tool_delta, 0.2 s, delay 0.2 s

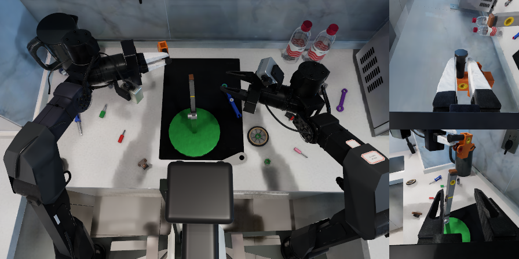R 79 568 318, -92 11 38, 38 3 92, 35. L -82 540 369, 95 10 30, -5 98 -17, 10. Camera 929, -1 95 32, 100 1 0

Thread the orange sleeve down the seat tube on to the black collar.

R499499502501500500500 L559490537506522494490
